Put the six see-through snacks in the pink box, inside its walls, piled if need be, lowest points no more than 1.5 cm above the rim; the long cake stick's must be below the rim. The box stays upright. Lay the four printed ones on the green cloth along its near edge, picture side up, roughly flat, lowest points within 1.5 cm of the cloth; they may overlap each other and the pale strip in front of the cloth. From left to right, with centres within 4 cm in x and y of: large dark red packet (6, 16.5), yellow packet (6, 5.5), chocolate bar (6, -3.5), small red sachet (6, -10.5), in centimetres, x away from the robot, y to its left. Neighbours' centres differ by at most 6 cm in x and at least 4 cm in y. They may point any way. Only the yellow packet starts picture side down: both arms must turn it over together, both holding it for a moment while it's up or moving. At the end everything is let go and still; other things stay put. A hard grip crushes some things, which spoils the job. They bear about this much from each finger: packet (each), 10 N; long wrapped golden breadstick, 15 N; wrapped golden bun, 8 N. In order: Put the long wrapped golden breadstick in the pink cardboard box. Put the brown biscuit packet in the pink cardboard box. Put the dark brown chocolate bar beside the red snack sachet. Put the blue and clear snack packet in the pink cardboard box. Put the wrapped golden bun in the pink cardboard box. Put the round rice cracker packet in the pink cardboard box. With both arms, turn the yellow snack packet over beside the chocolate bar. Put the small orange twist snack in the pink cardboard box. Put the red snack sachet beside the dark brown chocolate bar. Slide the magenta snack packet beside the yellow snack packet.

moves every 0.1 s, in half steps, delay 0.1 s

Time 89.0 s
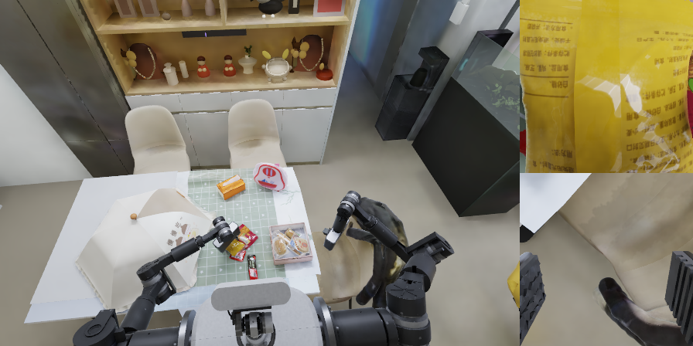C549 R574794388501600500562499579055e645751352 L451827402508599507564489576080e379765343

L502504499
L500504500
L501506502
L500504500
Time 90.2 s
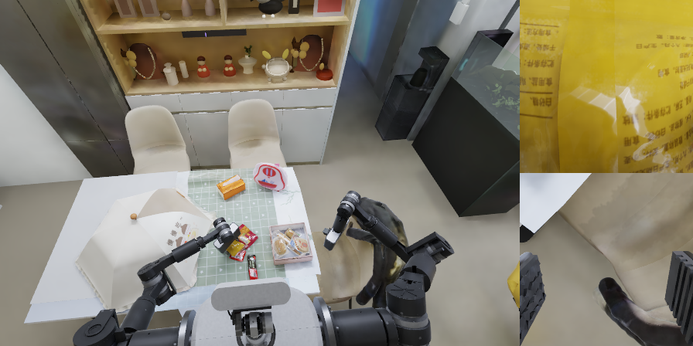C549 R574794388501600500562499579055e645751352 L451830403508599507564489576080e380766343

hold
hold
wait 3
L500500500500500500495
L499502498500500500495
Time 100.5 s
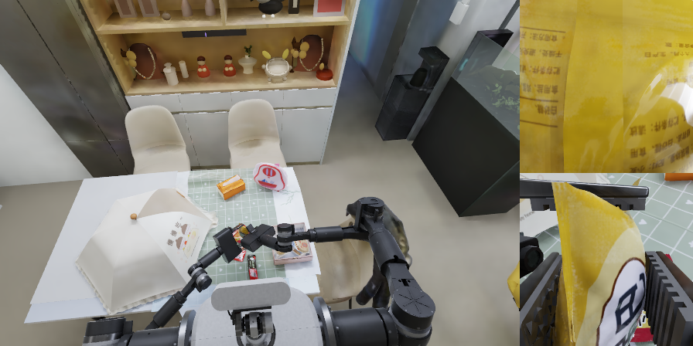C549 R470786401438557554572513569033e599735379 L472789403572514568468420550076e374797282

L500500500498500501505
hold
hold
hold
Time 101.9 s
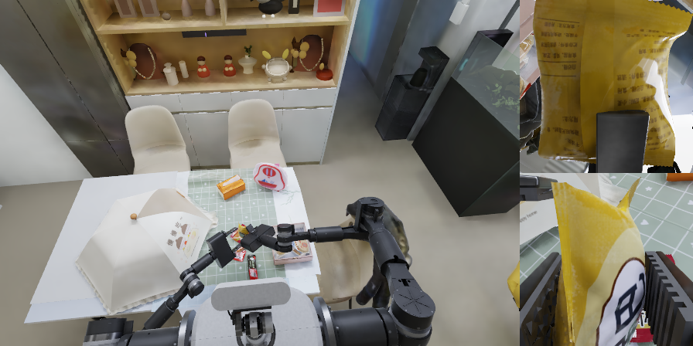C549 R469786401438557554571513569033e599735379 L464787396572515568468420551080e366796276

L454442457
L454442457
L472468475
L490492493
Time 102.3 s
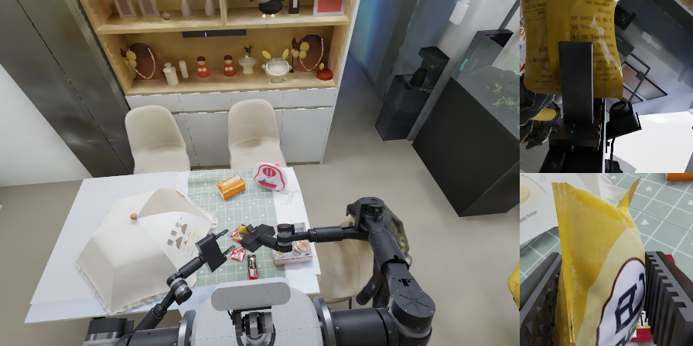C549 R469786401438557554571513569033e599735379 L456775388572514568468420551080e360795270

hold
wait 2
R496504495501498498500e494500500
R489514482510490491500e482498503
R477528465517478480500e468494505
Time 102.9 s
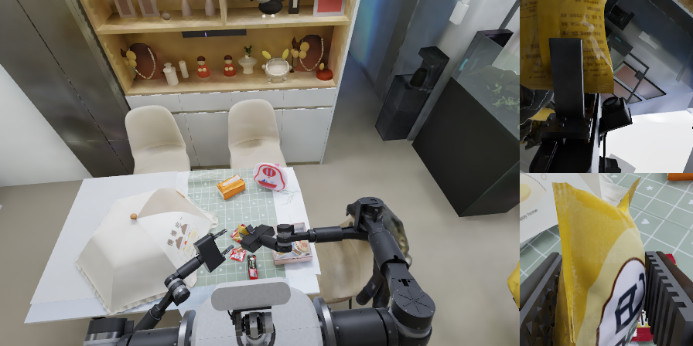C549 R469787400437557553570511570032e598735379 L455775387571514568468420550080e359794269

R468540447525466472500e456490505
R463548436532458468500e443486506
R463554430537450464500e435482506
R464558425545444460500e428480504
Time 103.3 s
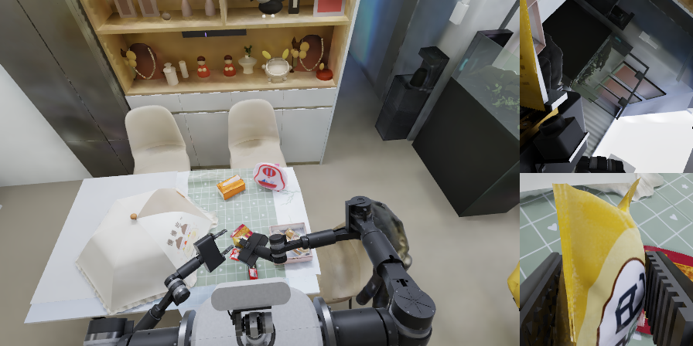C549 R463797388437561548548482586032e588733380 L455775387571514568468420550080e359794269

R469560428550442458500e421476502
R472560431550440458500e418474499
R476556440553440460500e422472496
R481550449553442462500e423472493
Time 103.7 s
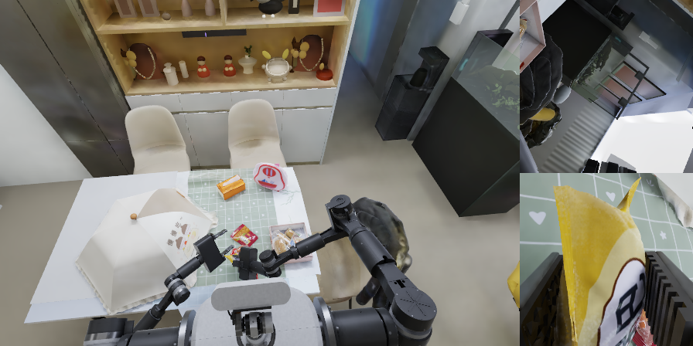C549 R457809374437564544498442582032e573728380 L455775387571514568468420550080e359794269

R486542458550446465500e429472492
R489534468544452471500e439474491
R491526478536460475500e449478490
R494518485528470481500e462484490
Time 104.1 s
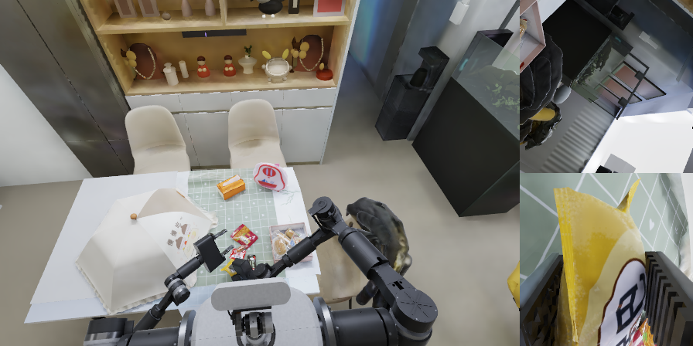C549 R455818367436565542456425548032e561723378 L455775387571514568468420550080e359794269

R496510493516484491500e476490495
R499504496507494496500e489496497
hold
hold
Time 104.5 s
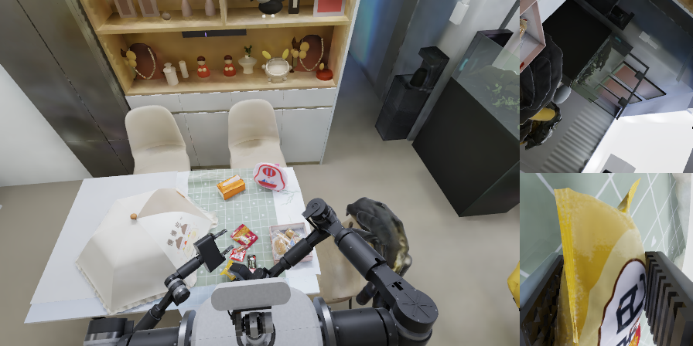C549 R454820365436564542446423535032e556721377 L455775387571514568468420550080e359794269

hold
hold
R500512500
R499524502
R500530500498500501500e534562494
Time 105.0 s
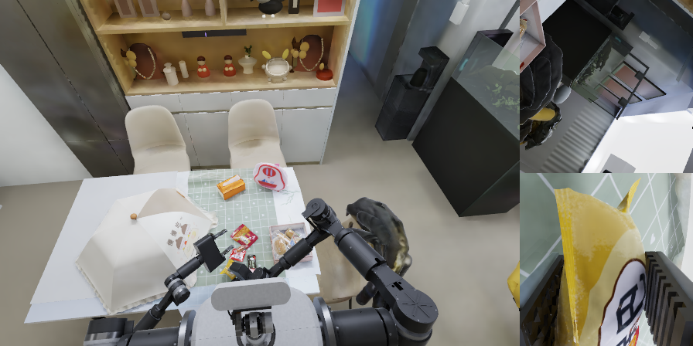C549 R454820366436564542446423534032e557723377 L455775387571514568468420550080e359794269

R499520498e543566496
R506512500496504501530
R502504501500502500530
R500500500500500500516
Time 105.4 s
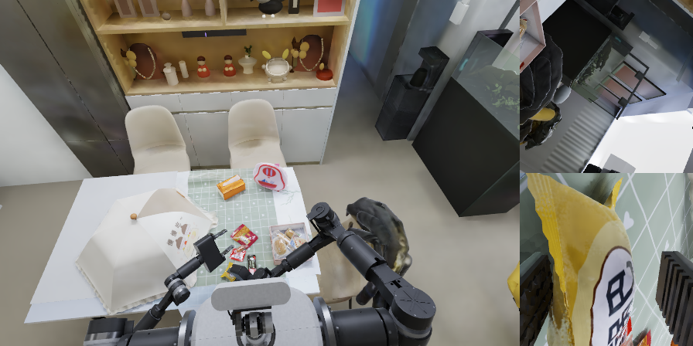C549 R454824365436564541446424535054e561731376 L455775387571514568468420550080e359794269

hold
hold
hold
R523478485
R545456470
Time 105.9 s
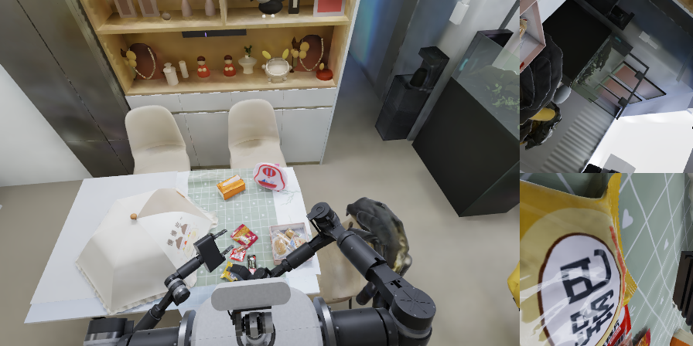C549 R455824365436564542446423535062e562731377 L455775387571514568468420550080e359794269

R555446465e548492515
R553446468e552498514
R536422479498502501495
R516394491500500500495
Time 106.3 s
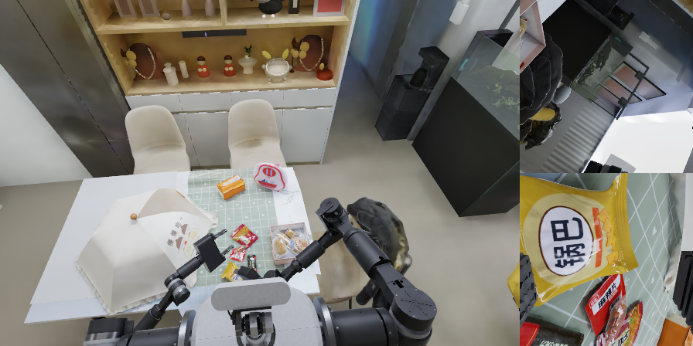C549 R465812359436565542446424536061e569728380 L455775387571514568468420550080e359794269

R502426501502498501494
R499476504502500501494
R501500502500500500494
R500500500500500500494
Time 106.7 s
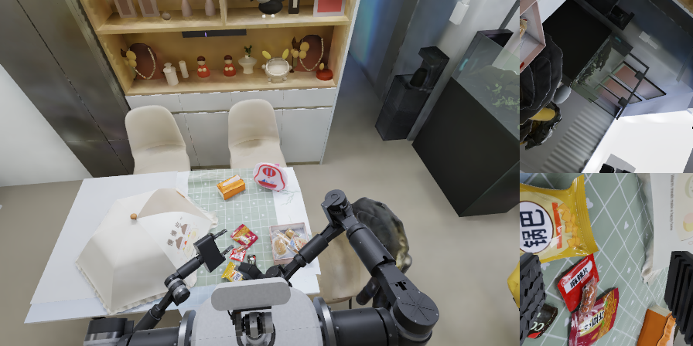C549 R465800358435564542446423534053e570719382 L455775387571514568468420550080e359794269

R500500500500500500494
R500500500500500500494
R501500502500500500495
hold
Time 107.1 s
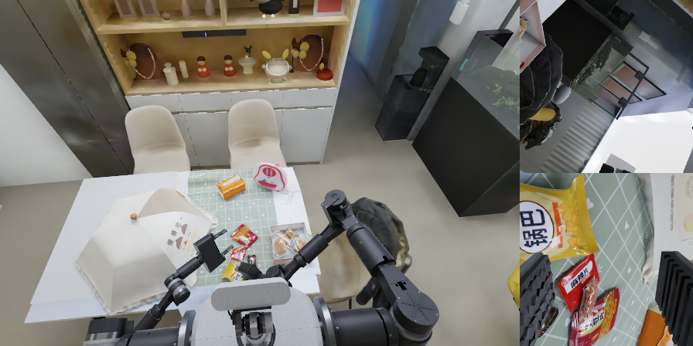C549 R465800358435564542446423534045e570719382 L455775387571514568468420550080e359794269

hold
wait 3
L502504501499502502500e500500506
L509512504493504506500e495498524
L518522505486508510500e486492546
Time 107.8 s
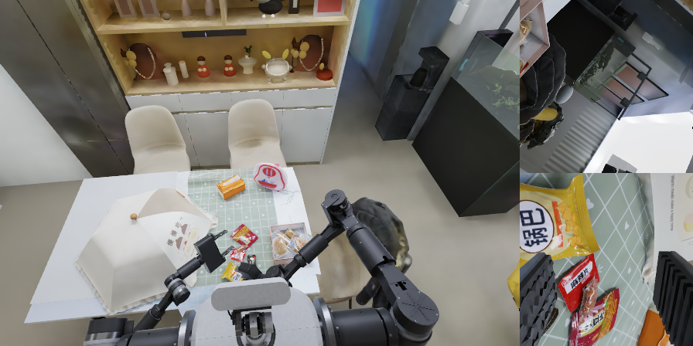C549 R465800358435564542446423534044e570719382 L456776387572517567469421552080e358794271

L523530506482514516500e479486571
L519536507477516521500e474480589
L508542506474516526500e469470603
L495546504472516533500e465460610
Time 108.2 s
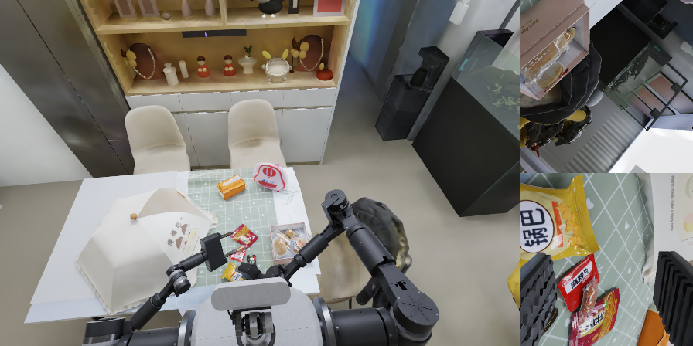C549 R465800358435564542446423534044e570719382 L460785387575537555485428568080e354791285

L476546503470514540500e464448614
L457538502473510543500e466440614
L438530503475508545500e466432606
L423522501475504545500e468428597
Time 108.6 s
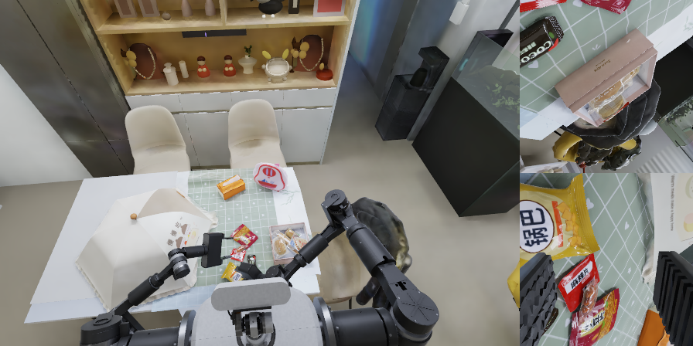C549 R465800358435564542446423534044e570719382 L454796385564568536511446583080e348781307

L414510504477502544500e471428586
L414500504483500540500e475432572
L423492506487498533500e479440556
L439490505491498526500e485454540
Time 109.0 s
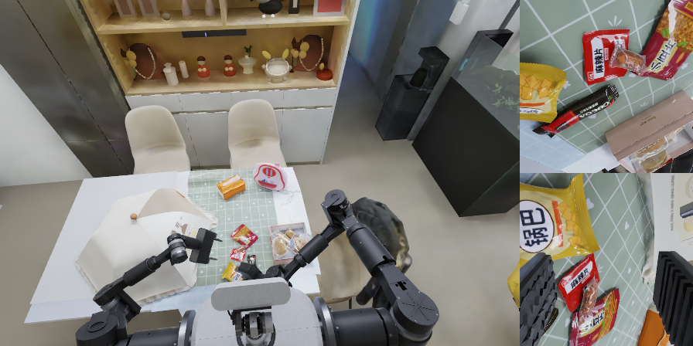C549 R465800358435564542446423534044e570719382 L437799384540589521526467591080e342768323

L462492505496498516500e492472523
L487494504e496488509
hold
hold
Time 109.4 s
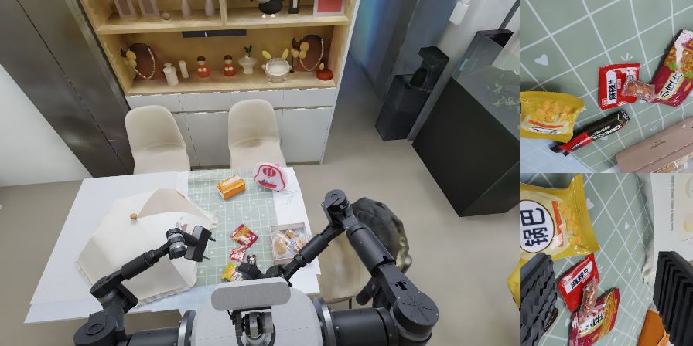C549 R465800358435564542446423534044e570719382 L430798384531593519528472592080e341762328

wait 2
R498500507500502500500e498502499
R491502528503506495500e493504498
R482506553505512490500e486508496
R475506578507518488500e479510493
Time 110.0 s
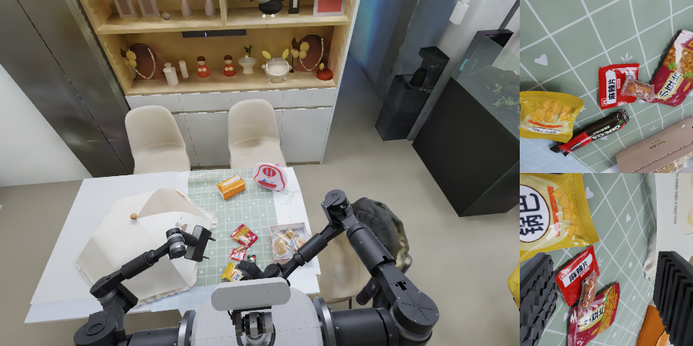C549 R465801363439565545445424535044e569719382 L430798385531593519528472592080e341762328

R473508593503520482500e474510491
R476508603500524479500e472510489
R481508607495528476500e467512487
R487510598488528474500e463514486
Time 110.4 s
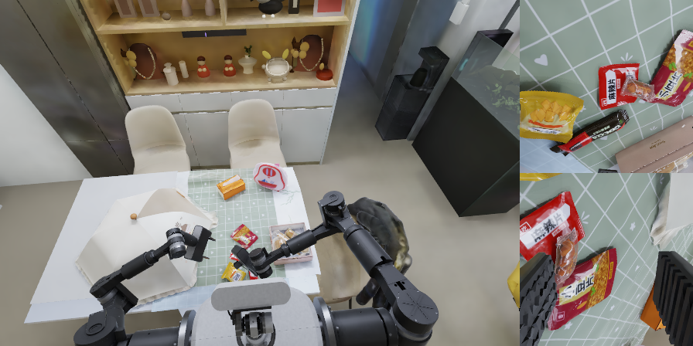C549 R461803383457572555440432542044e565722380 L430798385531593519528472592080e341762328

R493512585482526474500e462514484
R501516568474524474500e461512482
R504518549466522477500e461512482
R505518530461520482500e461510482
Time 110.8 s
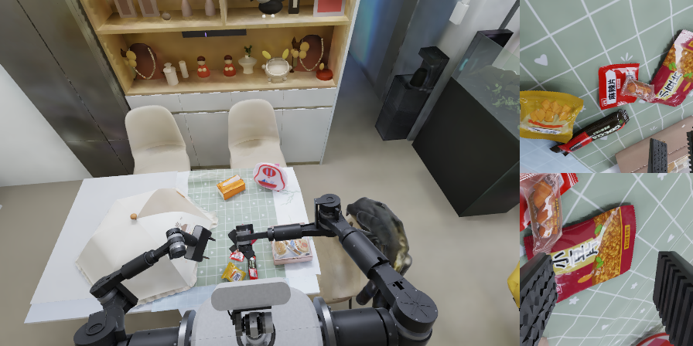C549 R462807400483586548437453562043e557724377 L430798385531593519528472592080e341762328

R503518512457516488500e464508483
R499516496456510492500e466508483
R496512487459508495500e468508484
R494510481462506499500e473506485
